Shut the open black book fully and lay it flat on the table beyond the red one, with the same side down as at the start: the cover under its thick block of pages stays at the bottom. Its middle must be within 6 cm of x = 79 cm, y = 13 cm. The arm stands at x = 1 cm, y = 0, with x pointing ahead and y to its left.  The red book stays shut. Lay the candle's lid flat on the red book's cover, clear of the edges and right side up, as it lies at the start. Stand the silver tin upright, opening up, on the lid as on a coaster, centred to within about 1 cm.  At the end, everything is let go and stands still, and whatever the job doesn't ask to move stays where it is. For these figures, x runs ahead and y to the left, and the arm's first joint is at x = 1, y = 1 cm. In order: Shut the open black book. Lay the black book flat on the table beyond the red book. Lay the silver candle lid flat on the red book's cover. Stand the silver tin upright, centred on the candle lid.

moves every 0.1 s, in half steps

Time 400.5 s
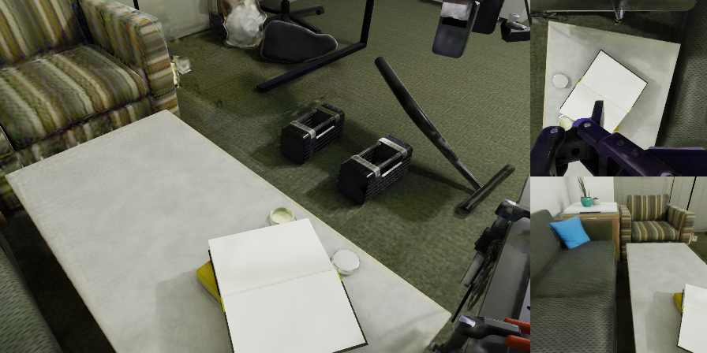C541 R544533328498599488438489423089e652443284

R492528500504494498500
R484558499510488499500
R476584499514482497500
R482572497512484497500
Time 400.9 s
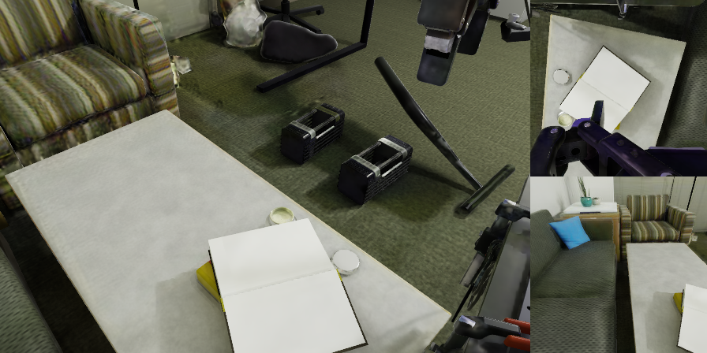C541 R542540328499600492440493420089e649442285

R482576497512482497500
R478578499514480499500
R474588500516478499500
R480568497512482499500
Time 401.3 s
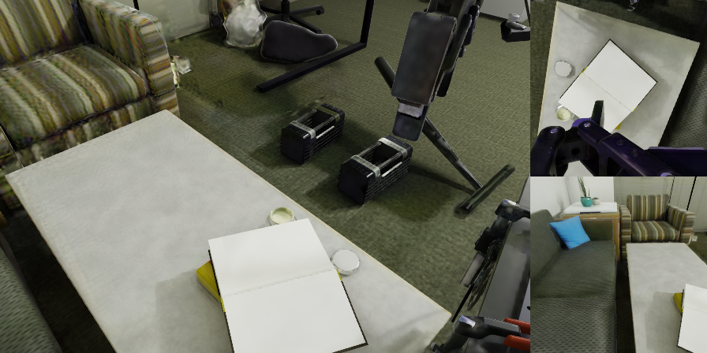C541 R540551328500600498446498416089e642438287

R480572497512482497500
R476576499512480497500
R472588498514478497500
R480570497510482497500
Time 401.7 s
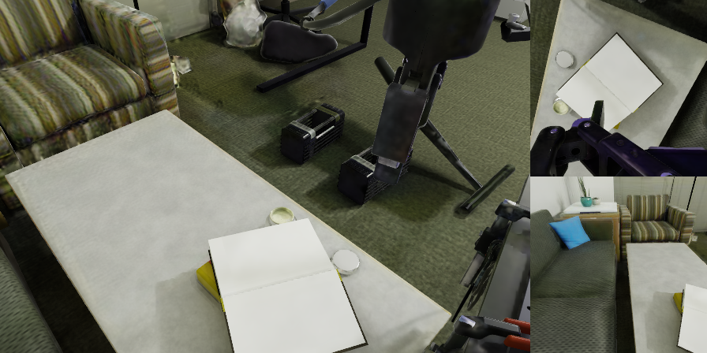C541 R537562328501600504454504411089e633435291

R480574497512484497500
R476578499514484497500
R474588500516484497500
R480570499510488499500
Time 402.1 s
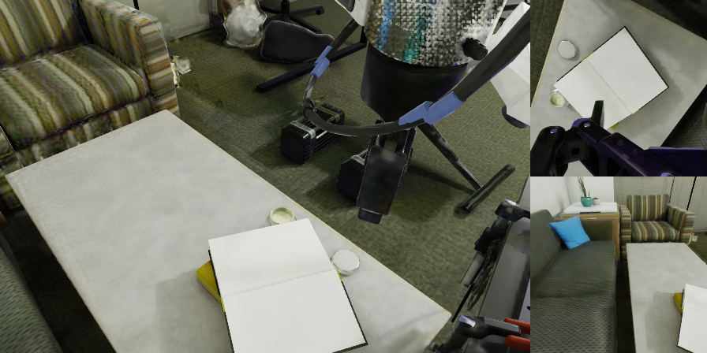C541 R534571327502599511461511408089e622434294

R478574499510488499500
R474578500512488499500
R470588500514486499500
R472570494508490498500
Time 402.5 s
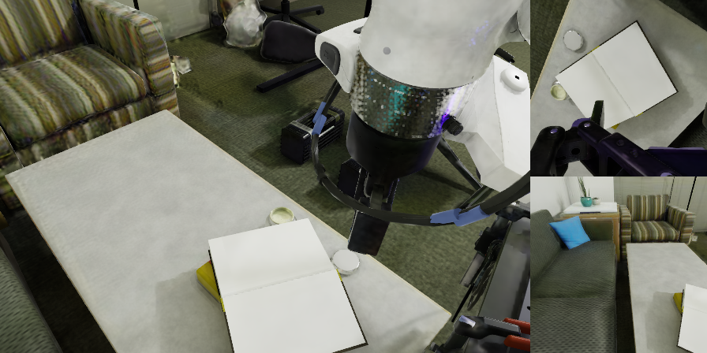C541 R532584328502598520470519407089e607434301

R468574492504490498500
R460578494506488498500
R456588495510486501500
R462572492504492500500
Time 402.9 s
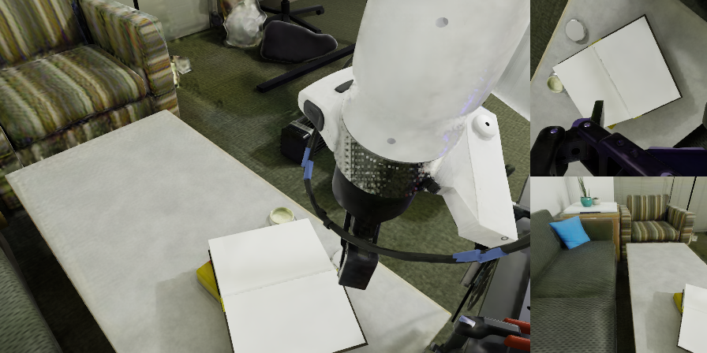C541 R529594327501597525478525406089e594437312

R462578494504492498500
R462582502508490498500
R460592506514486497500
R468574502512490497500
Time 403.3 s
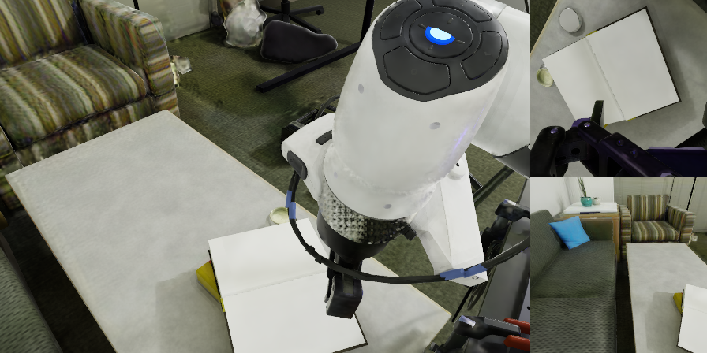C541 R526605327500596528484528405089e582444322

R466578498512490497500
R462582502514488499500
R460590504518484499500
R468572504514490499500
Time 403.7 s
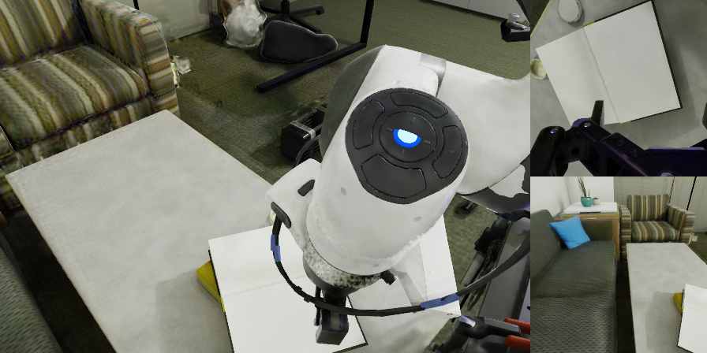C541 R523616326500594534492534406089e570453327

R466578502514488499500
R464582504516486501500
R460592506518484501500
R468572504514488501500
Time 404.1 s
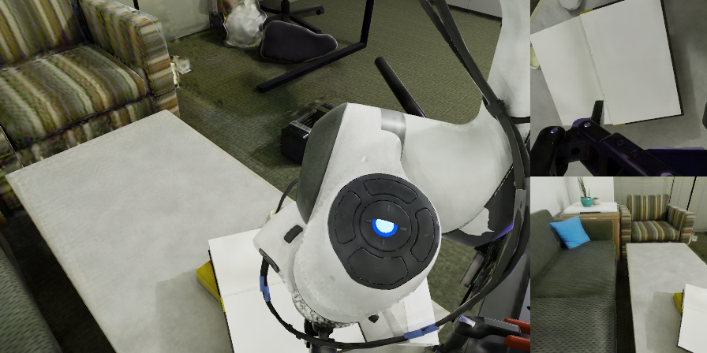C541 R520627326498592539499539408089e560462329

R468578502514488501500
R466582506514486501500
R464592506518484501500
R470572504514488501500
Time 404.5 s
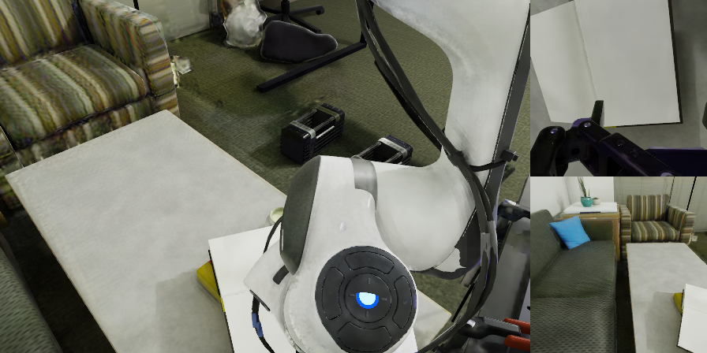C541 R517636326496590544505544410089e553471329

R472578502512490501500
R472584504512490501500
R471586508512490503500
R476572507510492503500
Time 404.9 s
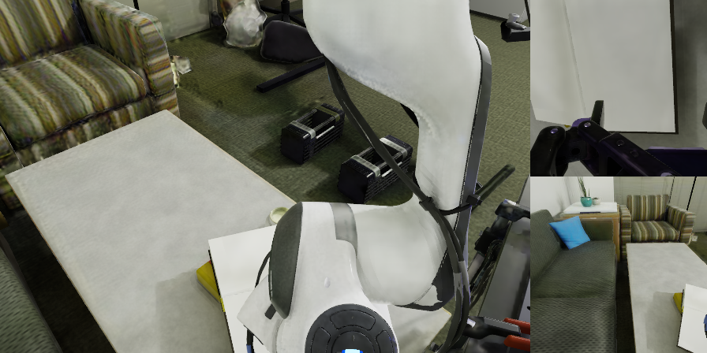C541 R515647325495588547510547413089e547482328

R480568505508496502500
R482558505508496502500
R482550507508498504500
R484544507506498504500
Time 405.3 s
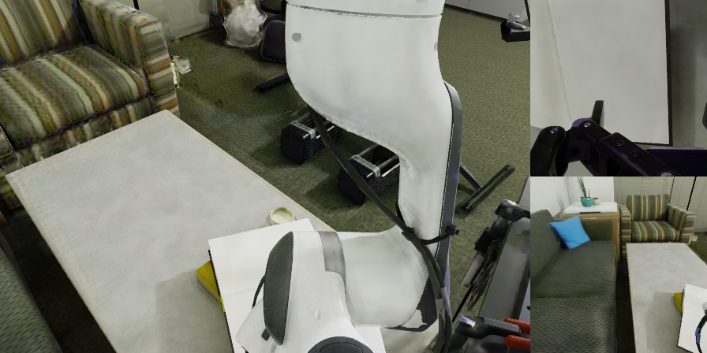C541 R514657325495587548512549414089e543492327

R486536507506498504500
R488530507506498504500
R488524507506498504500
R488522505506498504500
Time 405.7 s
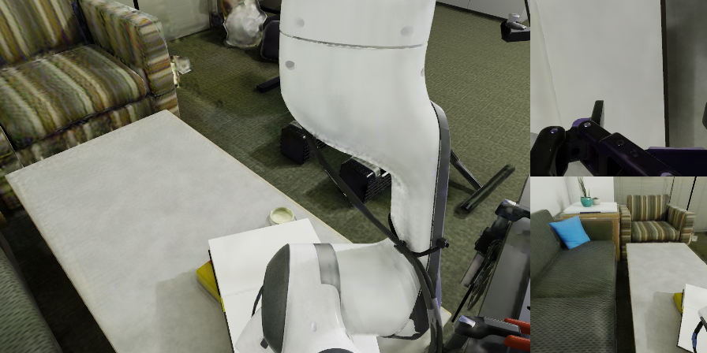C541 R513662325495587549512549414089e542496327

R488520505506498504500
R488520505506498504500
R490516505506498504500
R490510505506498504500
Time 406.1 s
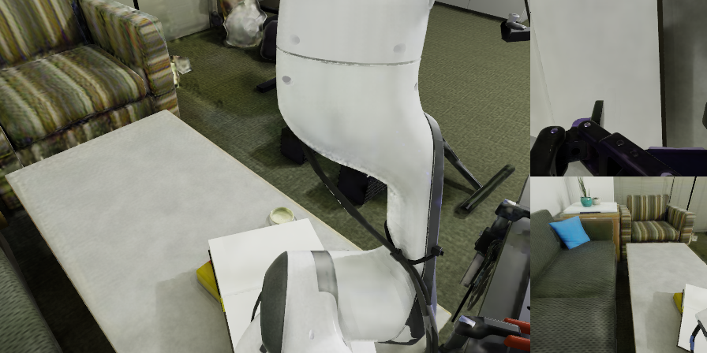C541 R513665325495587549513549414089e541499327

R492504507506498504500
R490500507506498504500
R492498507506498504500
R492498505506498504500
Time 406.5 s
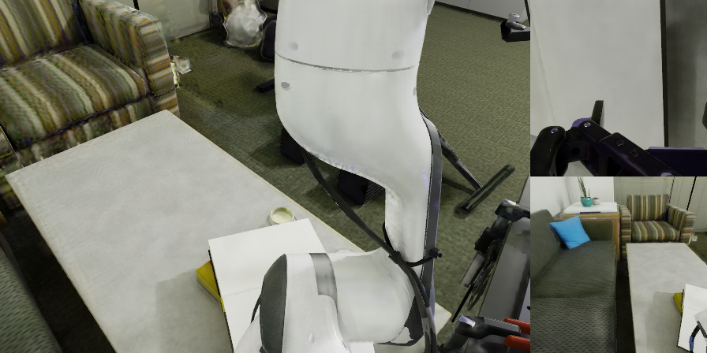C541 R512665326493586550512550415089e541499326

R496498502
hold
hold
hold
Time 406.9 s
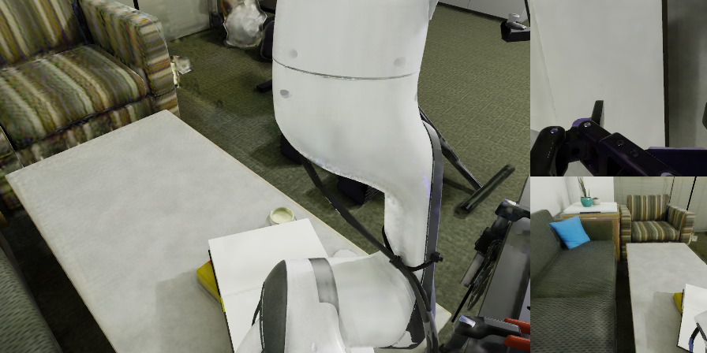C541 R512665326492585551512552415089e540499324

hold
hold
hold
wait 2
R491524513
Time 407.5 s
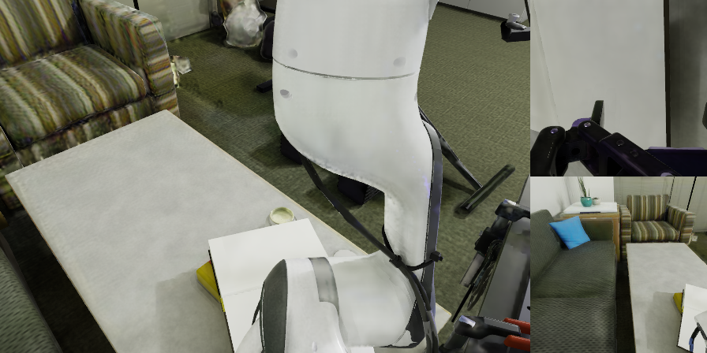C541 R512665326492585552512552416089e540500324

R484550527498502498500
R484550527
R484566531
R482574533
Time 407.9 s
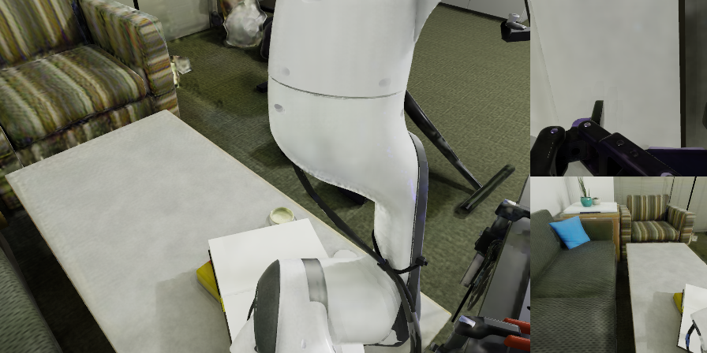C541 R509670331492584553510554416089e540505325

R480566539494500496500
R479556547494498496500
R484540531494498496500
R489526515494498496500
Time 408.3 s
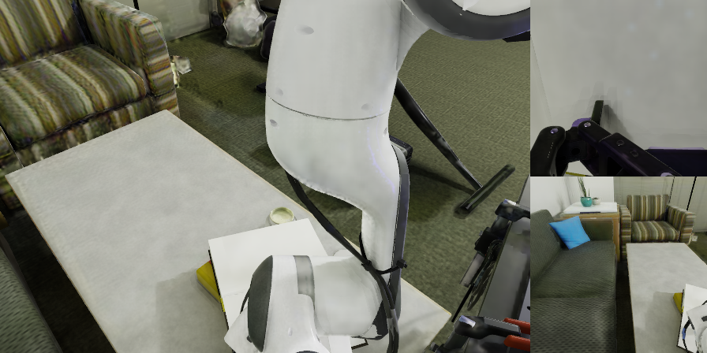C541 R507676338493584553509554416090e540511327

R496494500494496496500
R500466496494496496500
R502440496494496496500
R504414498494496496500
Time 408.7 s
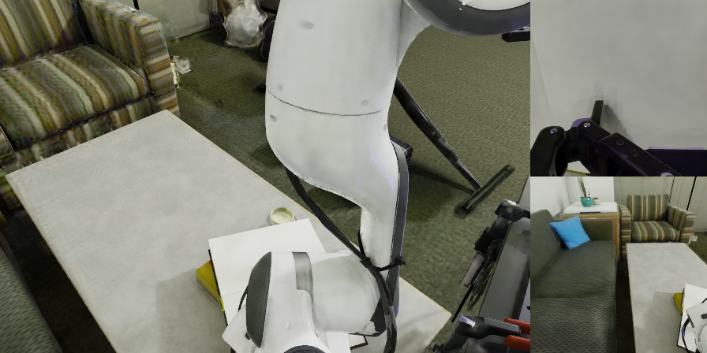C541 R506675337492585552509553416090e540509328

R504388506496498496500
R505372514
R506362530498500494500
R507358545498500494500
